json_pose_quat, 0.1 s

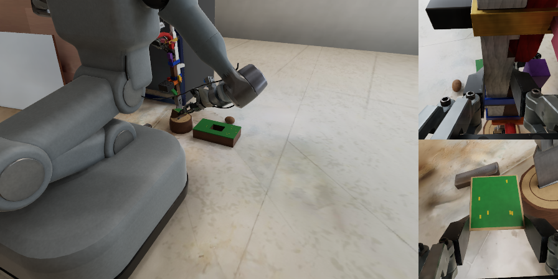R 299 -72 167, 2 80 -59, 92 -25 -30, 53. L 404 15 435, -6 -86 -51, -99 12 -9, 24. Camera -670 -640 755, 76 33 -56, 40 -92 0
{"right": {"position": [0.299, -0.072, 0.167], "rotation": [0.369, -0.746, -0.490, -0.258], "gripper": 0.053}, "left": {"position": [0.404, 0.015, 0.435], "rotation": [0.342, 0.560, -0.666, 0.355], "gripper": 0.024}}

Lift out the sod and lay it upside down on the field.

{"right": {"rotation": [0.368, -0.746, -0.491, -0.258], "gripper": 0.012}, "left": {"position": [0.410, 0.013, 0.435], "rotation": [0.346, 0.564, -0.662, 0.352], "gripper": 0.000}}
